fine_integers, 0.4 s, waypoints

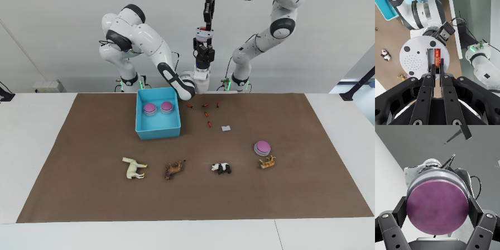R 259 76 479, 3 -6 100, 86 51 1, 79. L 241 94 507, 3 7 -100, -96 27 -1, 10. Camera 1052 -27 891, -58 3 -81, 2 100 2
25943,7555,47938,369,533,-10299,7915,24097,9445,50738,-18515,24506,527,958

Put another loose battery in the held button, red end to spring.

25821,7654,47924,351,507,-10264,3950,23963,9379,50690,-18489,24456,609,2458
